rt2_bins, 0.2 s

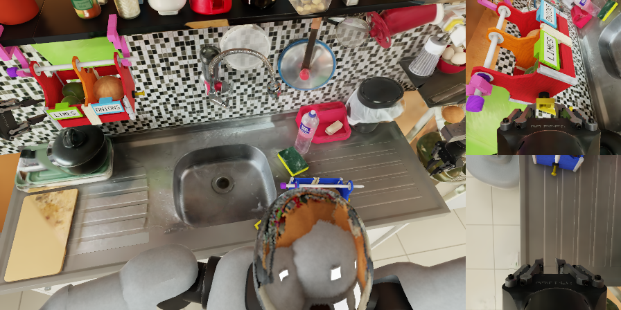R 441 -491 303, 0 0 -100, 96 29 0, 20. L 339 611 571, 83 -40 -39, -48 -15 -86, 32. Camera -108 80 1127, 54 7 -84, 12 -99 0

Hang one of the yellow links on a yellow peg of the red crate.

0 128 128 128 128 128 128 203 128 127 127 128 128 128 204
